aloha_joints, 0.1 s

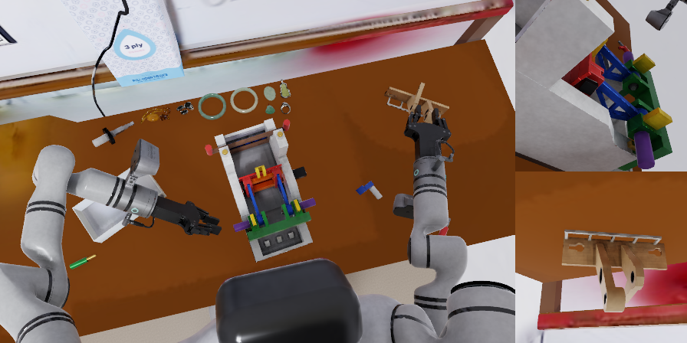R joints -34 129 -94 -118 -11 25 198, 364 -420 175, 85 -40 -33, 42 91 -1, 32. L joints -43 -96 105 41 75 102 -121, 240 76 131, -42 -76 -50, -70 -8 71, 24. Camera 118 7 975, 25 -6 -97, -22 -97 0
[-0.745, -1.683, 1.825, 0.708, 1.310, 1.773, -2.105, 0.38, -0.587, 2.256, -1.642, -2.064, -0.187, 0.431, 3.464, 0.50]

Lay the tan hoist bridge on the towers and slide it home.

[-0.745, -1.683, 1.825, 0.708, 1.310, 1.773, -2.105, 0.38, -0.578, 2.259, -1.691, -1.974, -0.600, 0.372, 3.867, 0.49]
